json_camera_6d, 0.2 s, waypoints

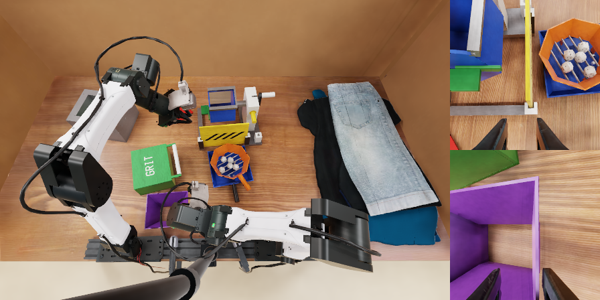R -126 195 714, -48 4 88, 87 16 47, 30. L -121 -105 720, 63 25 74, 10 91 -39, 22. Camera 805, 0 -46 -89
{"right": {"position": [-0.126, 0.195, 0.714], "rotation": [0.123, -0.987, 0.108, 0.868, 0.160, 0.470], "gripper": 0.030}, "left": {"position": [-0.121, -0.105, 0.720], "rotation": [0.771, -0.321, -0.550, 0.099, 0.914, -0.394], "gripper": 0.022}}

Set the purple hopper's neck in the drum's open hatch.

{"right": {"position": [-0.125, 0.195, 0.729], "rotation": [0.116, -0.989, 0.093, 0.881, 0.146, 0.451], "gripper": 0.029}, "left": {"position": [-0.121, -0.105, 0.720], "rotation": [0.771, -0.319, -0.551, 0.098, 0.915, -0.392], "gripper": 0.022}}
